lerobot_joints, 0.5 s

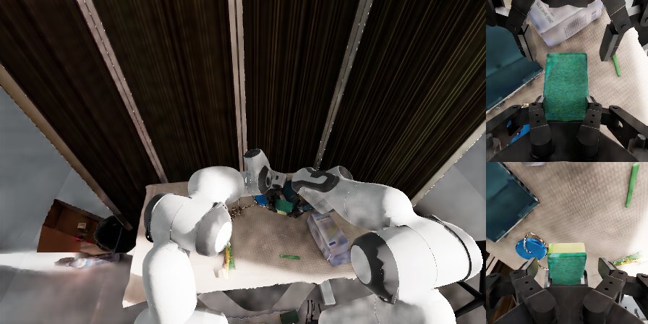R joints 6 -3 1 -145 49 145 32, 476 -139 182, 15 46 -88, -94 35 2, 85. L joints -3 20 -25 -118 -20 136 53, 501 -80 161, -14 -35 -93, -94 35 1, 49. Camera -104 66 1131, 67 0 -74, -2 -100 -2
{"right_j1.pos": 5.8, "right_j2.pos": -3.1, "right_j3.pos": 0.7, "right_j4.pos": -145.3, "right_j5.pos": 49.0, "right_j6.pos": 144.7, "right_j7.pos": 32.2, "right_grip.pos": 100, "left_j1.pos": -3.3, "left_j2.pos": 19.8, "left_j3.pos": -25.3, "left_j4.pos": -118.0, "left_j5.pos": -20.2, "left_j6.pos": 136.3, "left_j7.pos": 53.3, "left_grip.pos": 58}

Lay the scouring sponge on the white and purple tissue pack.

{"right_j1.pos": 6.9, "right_j2.pos": 0.1, "right_j3.pos": 1.7, "right_j4.pos": -144.6, "right_j5.pos": 52.0, "right_j6.pos": 148.4, "right_j7.pos": 30.2, "right_grip.pos": 100, "left_j1.pos": -3.3, "left_j2.pos": 19.8, "left_j3.pos": -25.2, "left_j4.pos": -118.0, "left_j5.pos": -20.2, "left_j6.pos": 136.3, "left_j7.pos": 53.3, "left_grip.pos": 11}
